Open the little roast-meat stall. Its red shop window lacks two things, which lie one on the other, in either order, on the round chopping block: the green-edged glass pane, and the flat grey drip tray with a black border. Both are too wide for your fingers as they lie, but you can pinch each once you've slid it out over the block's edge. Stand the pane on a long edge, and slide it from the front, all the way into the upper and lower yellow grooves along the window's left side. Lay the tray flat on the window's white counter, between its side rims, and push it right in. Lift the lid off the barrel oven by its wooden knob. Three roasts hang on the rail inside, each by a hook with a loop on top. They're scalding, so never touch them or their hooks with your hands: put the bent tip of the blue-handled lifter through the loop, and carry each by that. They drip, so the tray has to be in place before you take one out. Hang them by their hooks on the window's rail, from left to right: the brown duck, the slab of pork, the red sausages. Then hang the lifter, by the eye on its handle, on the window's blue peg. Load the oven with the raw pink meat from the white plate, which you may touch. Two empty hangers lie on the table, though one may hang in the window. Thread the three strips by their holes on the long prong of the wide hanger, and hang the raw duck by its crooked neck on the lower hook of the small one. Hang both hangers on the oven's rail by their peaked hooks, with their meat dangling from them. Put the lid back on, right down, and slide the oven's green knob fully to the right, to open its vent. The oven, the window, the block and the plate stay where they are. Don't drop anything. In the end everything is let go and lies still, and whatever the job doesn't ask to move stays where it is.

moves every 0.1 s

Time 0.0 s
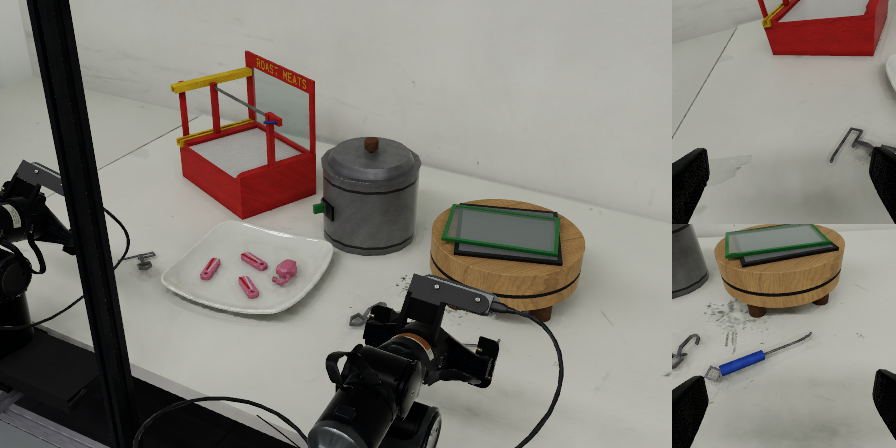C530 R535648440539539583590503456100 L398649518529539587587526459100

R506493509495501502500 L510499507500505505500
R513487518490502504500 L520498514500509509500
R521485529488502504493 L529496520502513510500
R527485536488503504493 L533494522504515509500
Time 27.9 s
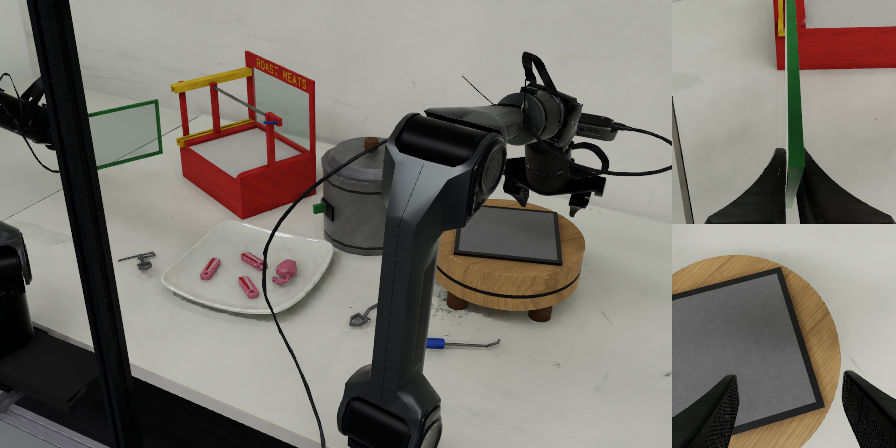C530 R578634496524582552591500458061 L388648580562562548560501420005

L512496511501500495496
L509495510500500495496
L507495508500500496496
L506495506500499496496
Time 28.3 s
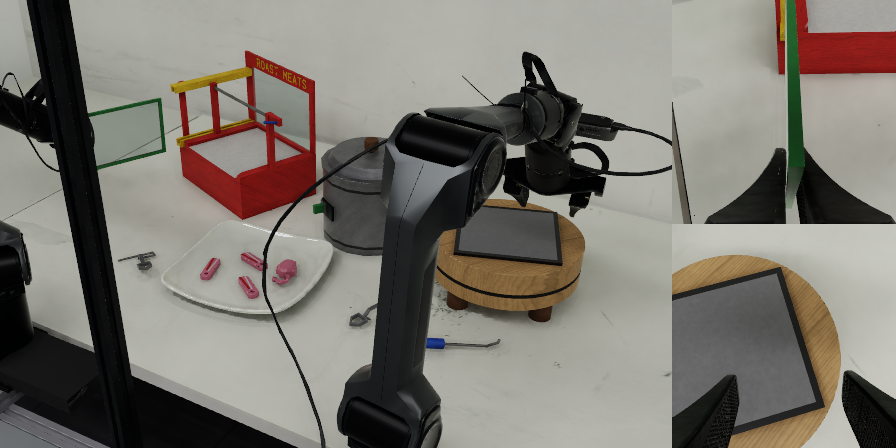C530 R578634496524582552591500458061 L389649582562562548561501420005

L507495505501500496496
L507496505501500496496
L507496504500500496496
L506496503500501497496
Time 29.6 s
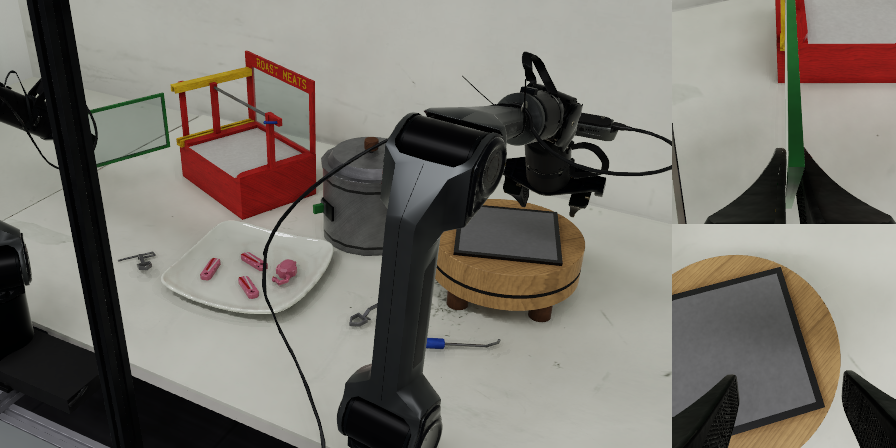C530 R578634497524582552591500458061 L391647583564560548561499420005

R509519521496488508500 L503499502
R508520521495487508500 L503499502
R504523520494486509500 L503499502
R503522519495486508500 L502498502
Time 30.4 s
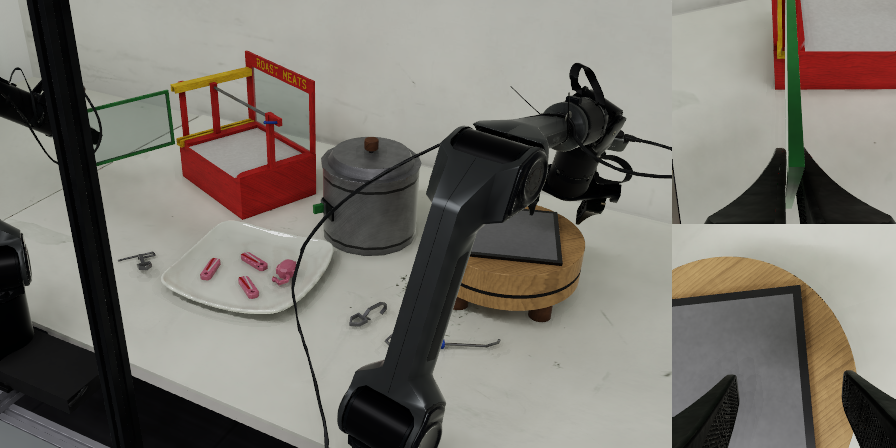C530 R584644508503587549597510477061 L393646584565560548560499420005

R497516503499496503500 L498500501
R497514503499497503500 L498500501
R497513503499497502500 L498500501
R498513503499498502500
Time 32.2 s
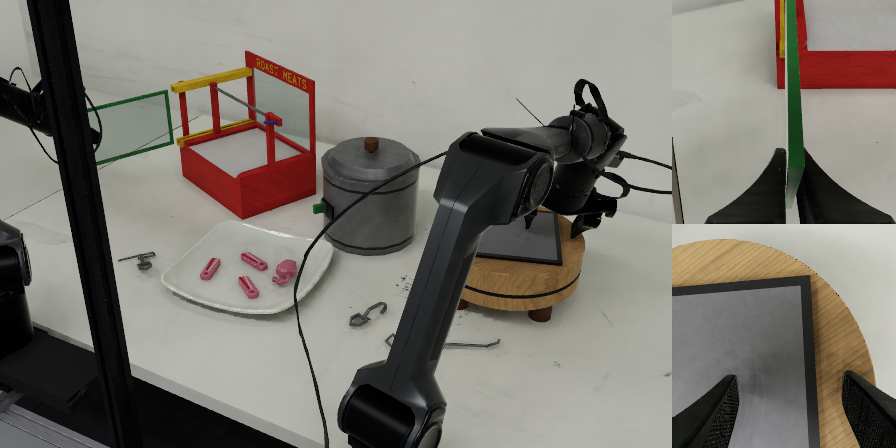C530 R583651509498588548597512480061 L392646584564560548561499420005

L505500504
L506501504
L505501503
L503502501
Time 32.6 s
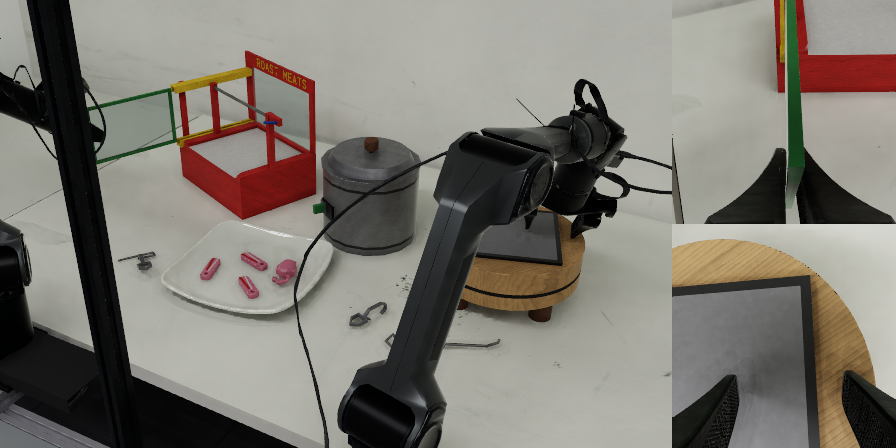C530 R583651509499588548597512480061 L394646585564560548560500420005

L501502501
L501502501
L501502500
L501503500
L501502500
L501502500
hold
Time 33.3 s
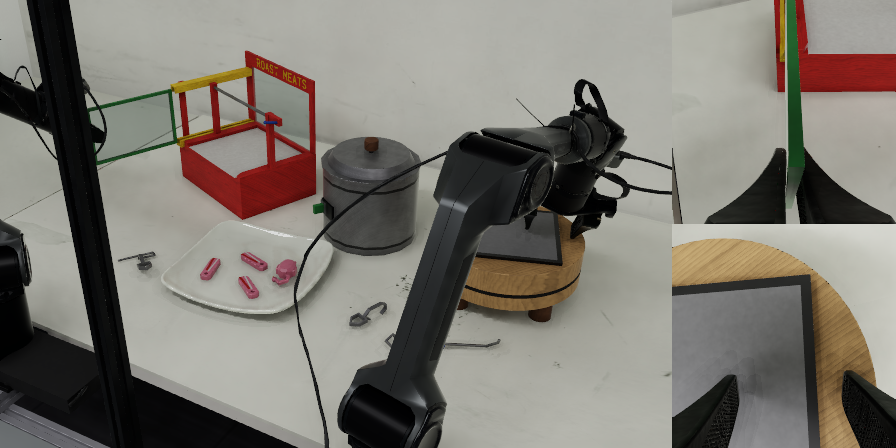C530 R583651509498588548597512480061 L394646586564560548560500420005

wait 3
L501500500
L502500501
L502500501
L502500501
L502500502
L502500502
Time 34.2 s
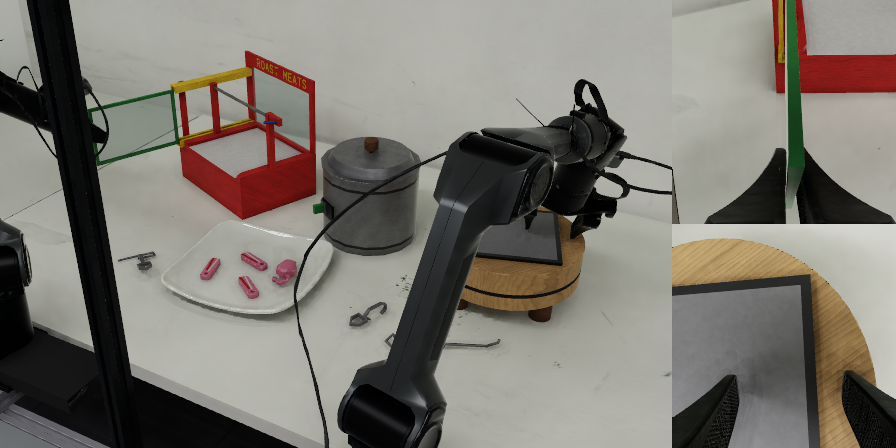C530 R583651509498588548597512480061 L395647586564560548560500420005

L503499503
L503498503
L502498503
L501498503
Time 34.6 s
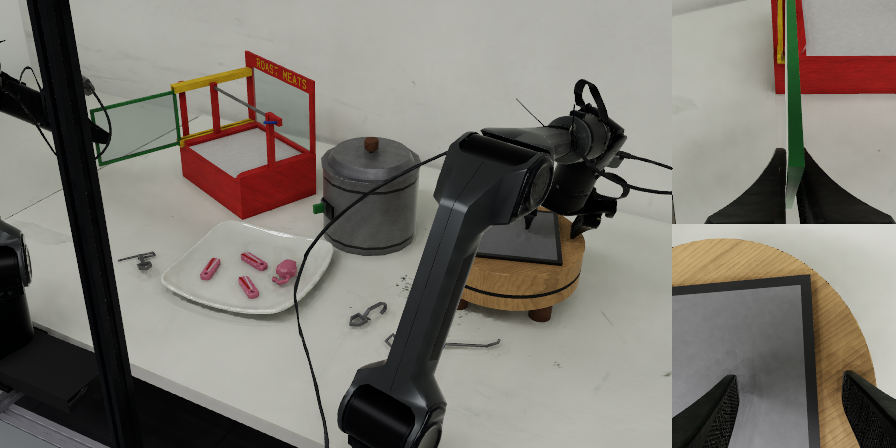C530 R583651509498588548597513480061 L396647586564560548560499420005

L500498502
L500497502
L500497502
L500498502
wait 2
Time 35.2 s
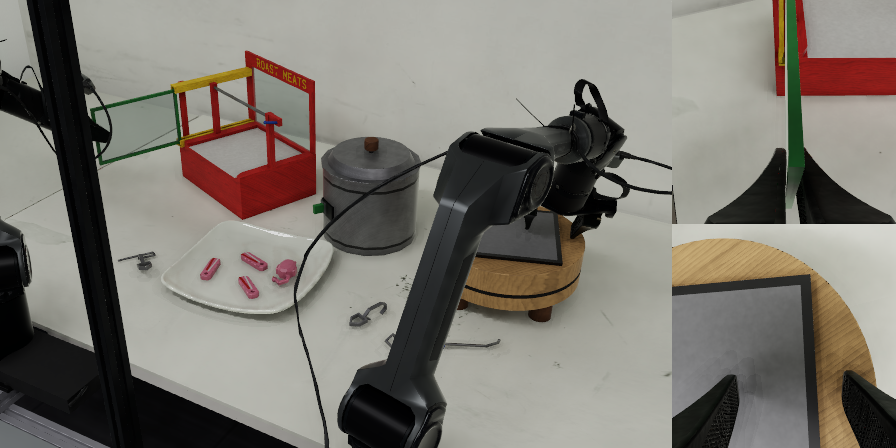C530 R583651509498588548597513480061 L396647587564560548560499420005

hold
R497502500500499500500 L503499502500499500507
R494503501 L506499504
R493503501 L510499508
R493501502 L513498510
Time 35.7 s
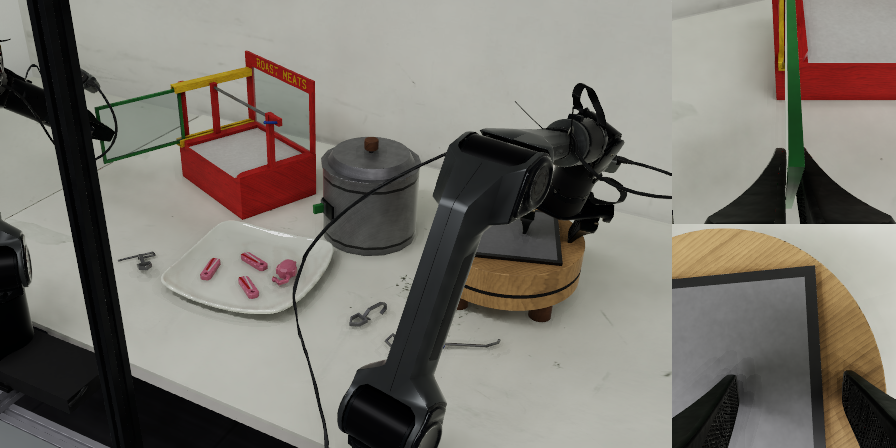C530 R582653509498588547597513480061 L398646588564560548561499420005

R486498504 L517499513
R477498505 L519499516
R471498506 L523499518
R470498506 L525499520
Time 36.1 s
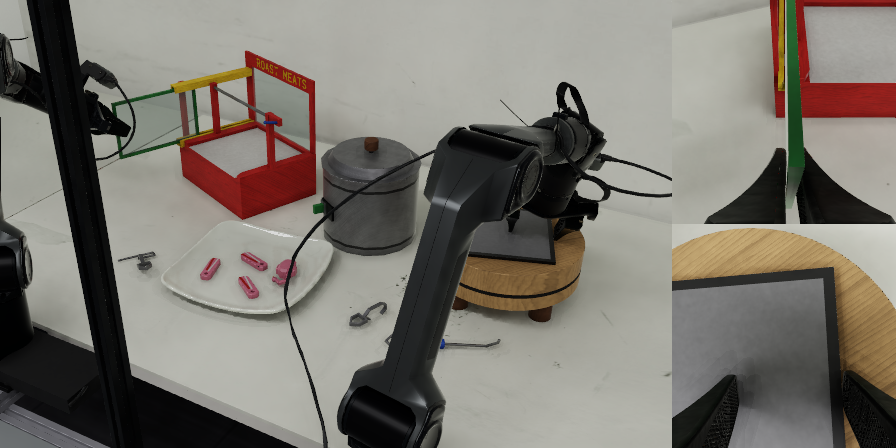C530 R576653511498588548597512481061 L405646593564560548561499421005

R470498505 L527499522
R470498505 L528499523
R471498505 L529498524
R471498505 L528498524
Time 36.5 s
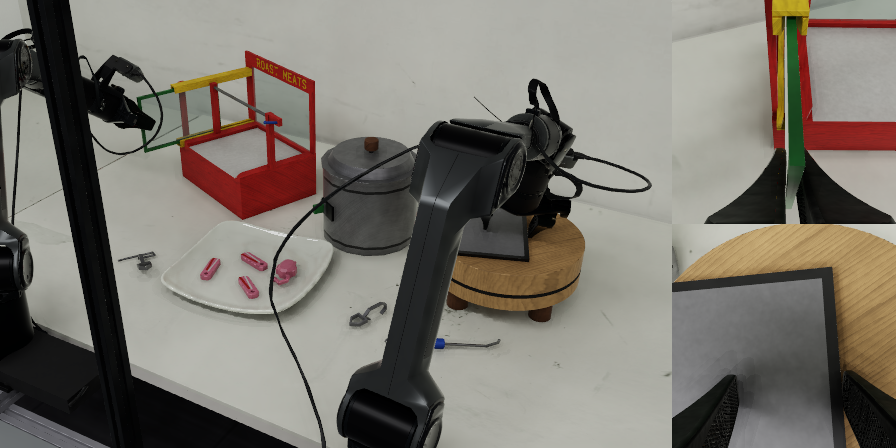C530 R567653512498588548598512482061 L415646601564560548561498421005

R477498503 L527498524
R483498502 L527499523
R491498501 L520499518
R496498500 L514499513
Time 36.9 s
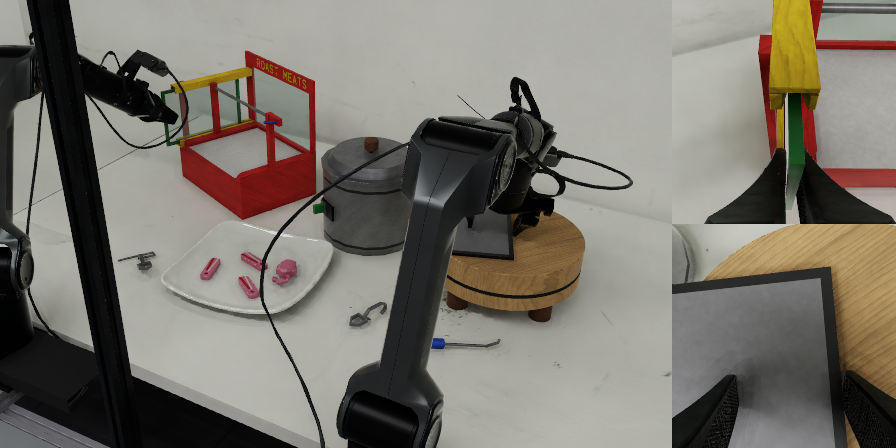C530 R562653513498588548597512481061 L424646608564560548561498421005

R497498499 L506499507
R497498499 L501499503
R501486497 L499499501501499501514
R504474495 L499499501501500501507
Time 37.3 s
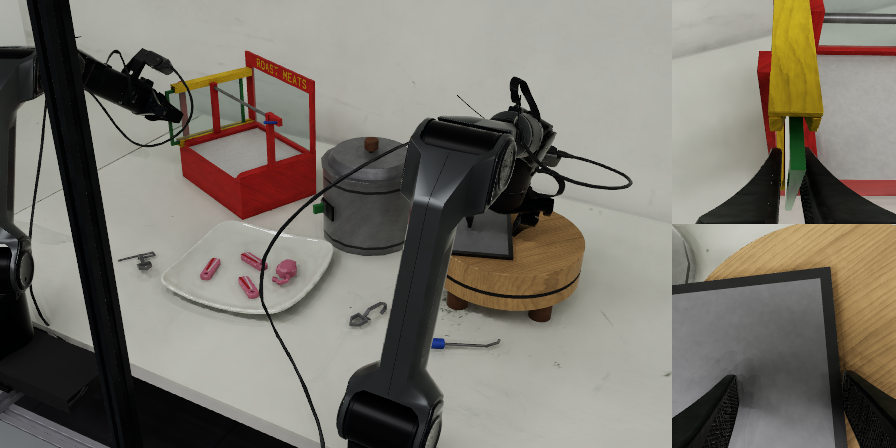C530 R562652513498588548597513481061 L425646609564560548561498421012

R512467488501504497500
R520463481503508495500 L498501500
R528467474504512493500 L490503493
R530473468504514492500 L482503487
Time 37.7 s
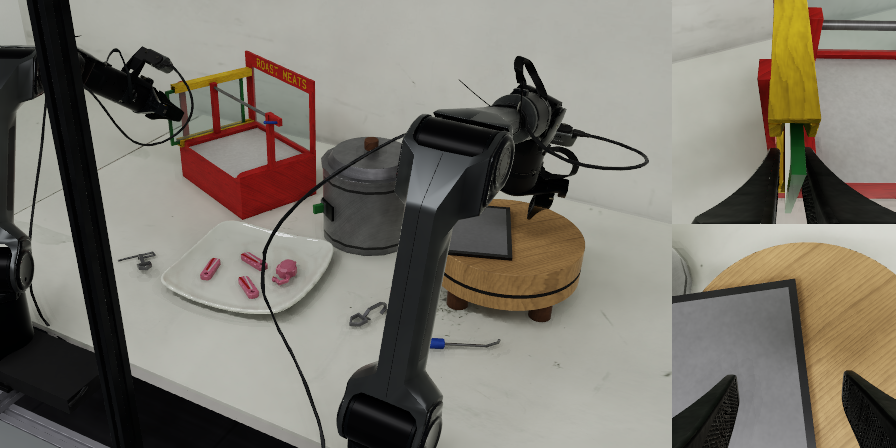C530 R566642509504587550597509476061 L426645609565559548561498421012

R525482473503512493500 L483503485
R526482474504512493500 L478503486
R526481475505512493500 L479503485
R525482476504512493500 L482503484
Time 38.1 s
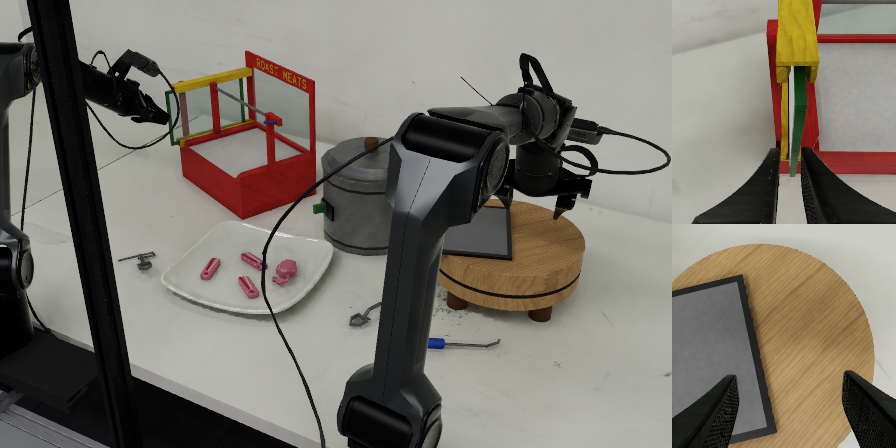C530 R574637499518584552593503462061 L419645605563560549562500421012

R518486484503508495500 L489502488
R511492492502504497500 L494502492
R506495497501502498500 L498502494499500500488
R505496498 L498503495499500500488
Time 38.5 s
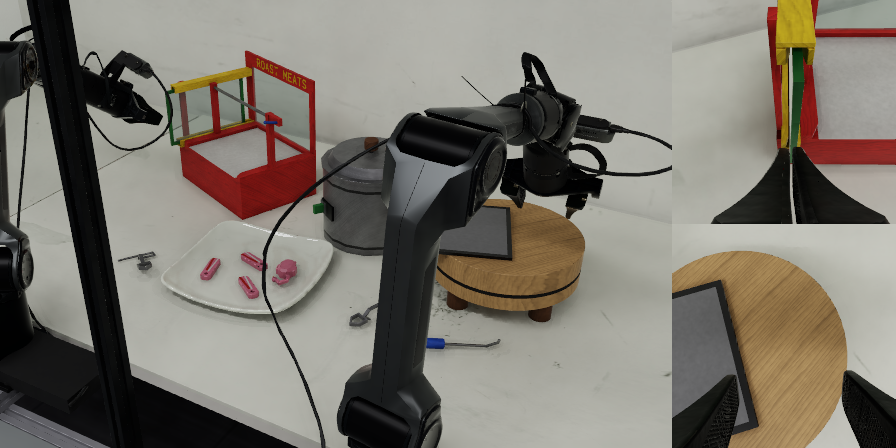C530 R576635497523583552591501458061 L417645603563560550561500421001

R504496498 L498503496
R504496499 L498503497
R503496499 L498502497
R503497499 L499501498
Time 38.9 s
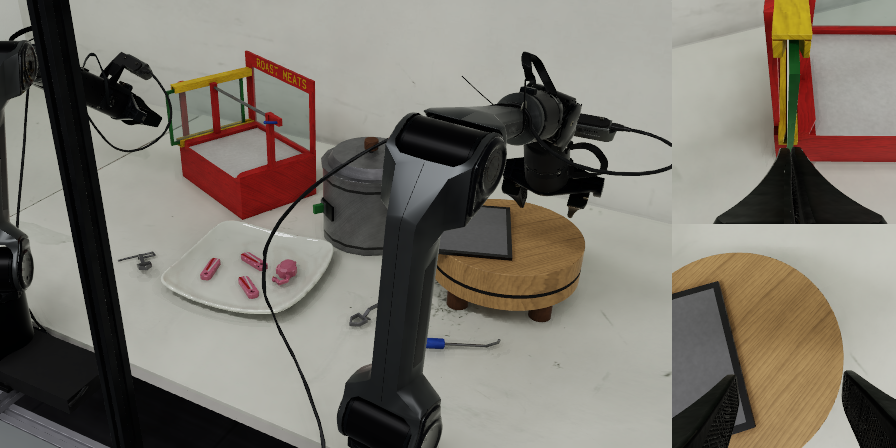C530 R577634496524582552591500458061 L417646603563560549562500421000

R502498499 L505501504
L511500508
L510500508
L511502510
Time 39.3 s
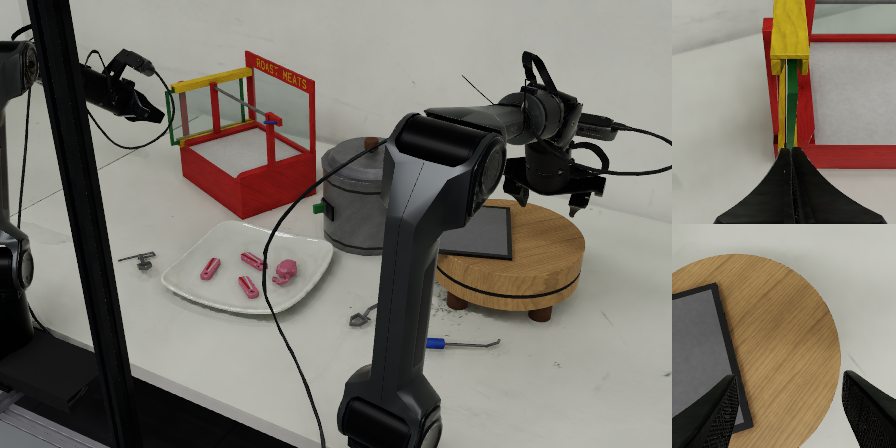C530 R577634496524582552591500458061 L418644604564559550561500421000

L511505510
L511506511
L508506508
L507506508
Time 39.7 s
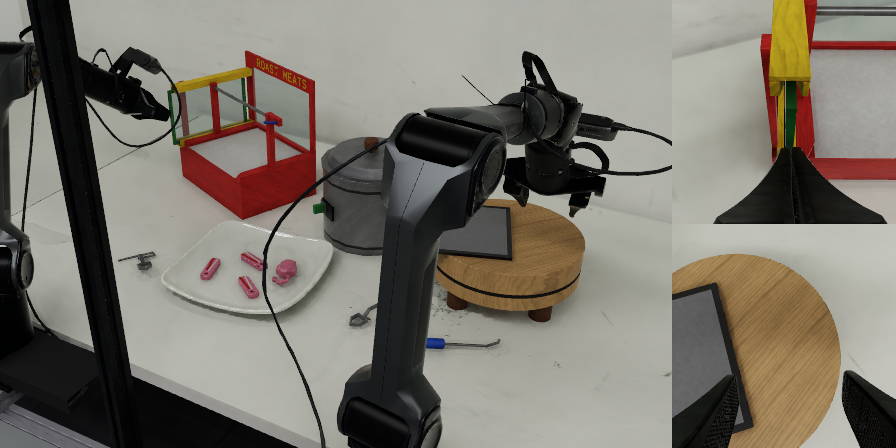C530 R577634496524582552591500458061 L421644606564559549561499421000

L508506508
L509506509
L510506509
L509506507
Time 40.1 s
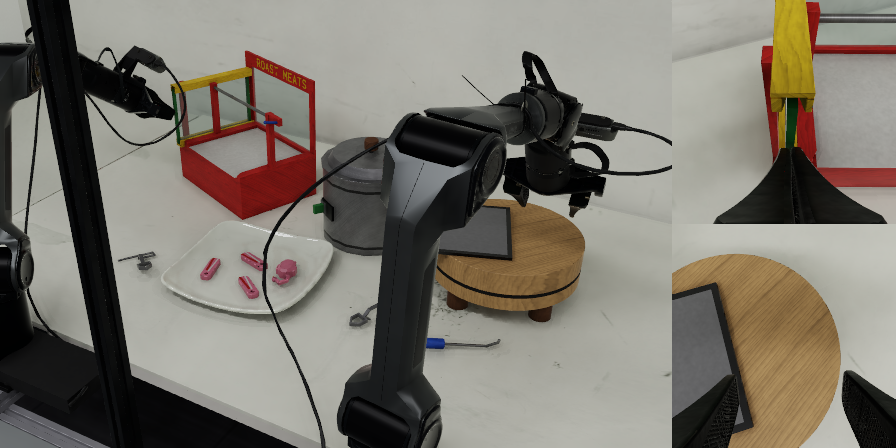C530 R577634496524582552591500458061 L422644607564559549561499421000

L506506506
L504506504
L503506504
L503506504
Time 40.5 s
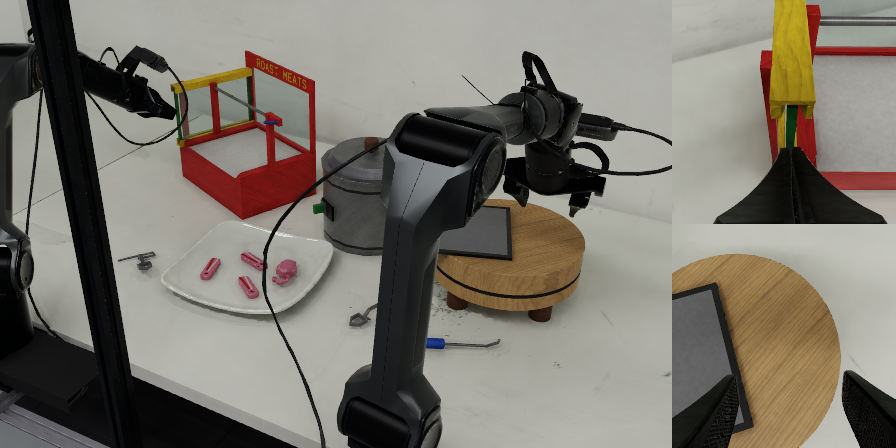C530 R577634496524582552591500458061 L423644608564559549561499421000

L503506503
L503505503
L503504502
L503503501
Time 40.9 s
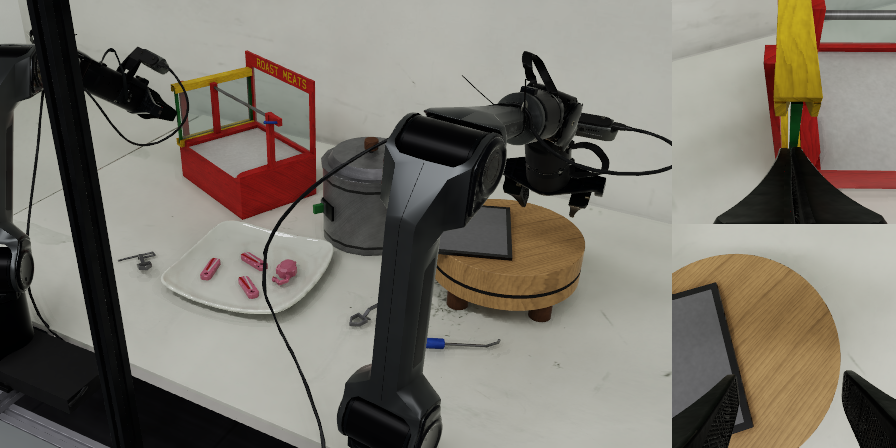C530 R577634496524582552591500458061 L423645608563560549562500421000

L503502501
L503501500
L503501500
L503500500
L503500500
L503500500
L503500499
L502500499
L502500499
L502500499
L502500499
L502500499
L502500499
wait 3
L490501490
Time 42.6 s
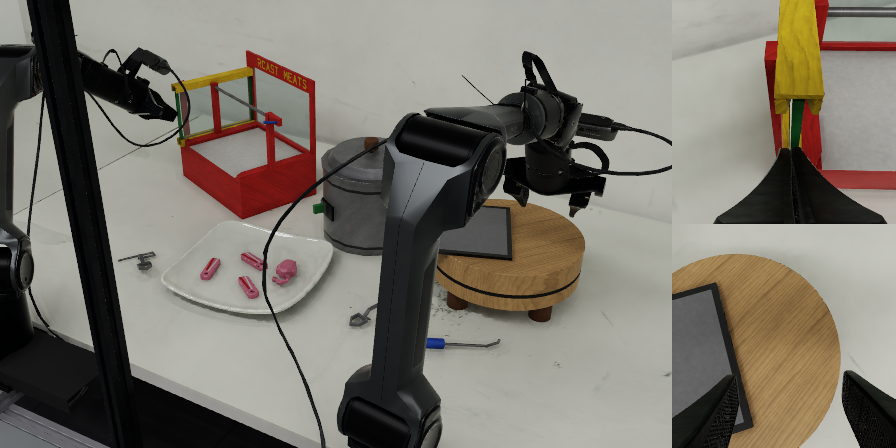C530 R577634496524582552591500458061 L423646609563560550562500422000

L478501481
L476502471500500506500
L475497467502498513500
L488493469504499516500
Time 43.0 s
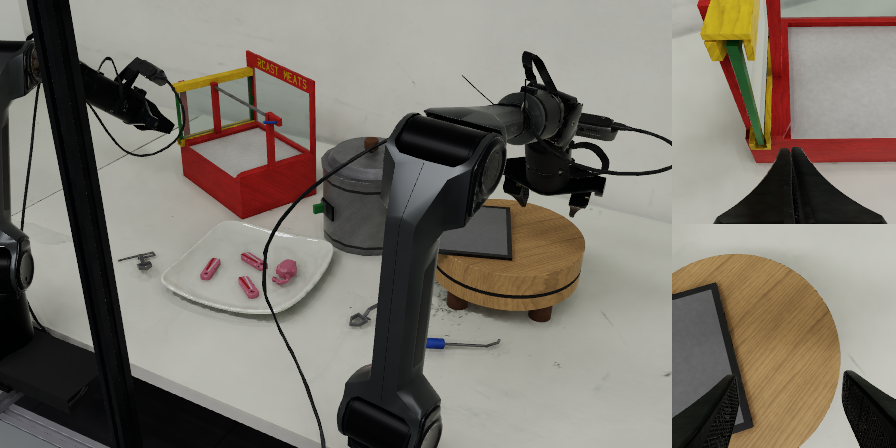C530 R577634496524582552591500458061 L423648599561564546559502420000

L501494474507501518500
L507496480506502514500
L511497481507504514500
L513497481508504514500
